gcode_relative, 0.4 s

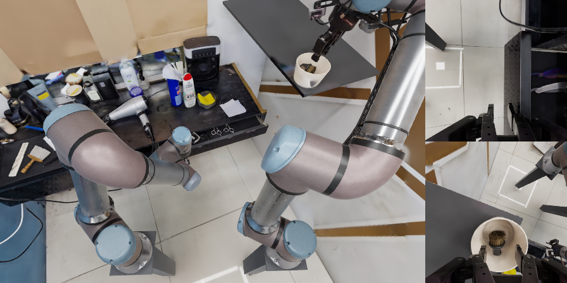R 509 -377 550, 10 9 -99, -65 76 1, 49. L 452 121 -25, 22 7 -97, 92 31 23, 25. Camera -134 -2 1035, 54 -2 -84, -3 -100 1

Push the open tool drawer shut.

T1 G91 G1 X0.4 Y-0.2 Z-0.3 A0.0 B0.0 C0.0 S49.0
T2 G91 G1 X15.7 Y5.4 Z-0.5 A0.0 B0.0 C0.0 S24.8
